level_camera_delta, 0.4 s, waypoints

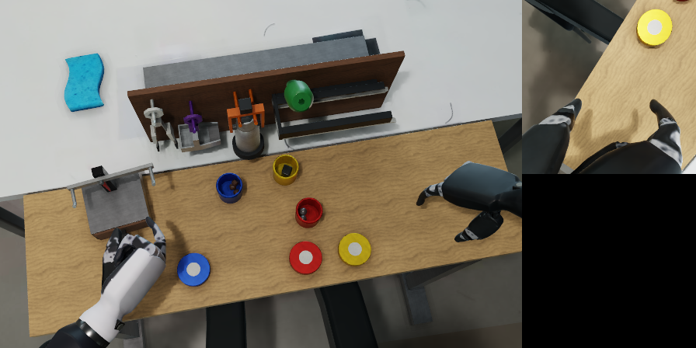R 291 895 210, -16 95 -25, -68 8 73, 71, tips 6 83 176, 8 169 186, -6 95 121, -25 98 124, -43 98 120. L -204 887 198, -36 34 87, 93 1 38, 41, tips 4 111 164, 5 175 168, 14 112 108, 34 115 106, 51 120 104. Camera 1021, 0 95 31, 100 0 0

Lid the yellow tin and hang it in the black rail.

R482507493517486488506t500501500i500500500 L472485438499503501507t500501500i500500500m500500500
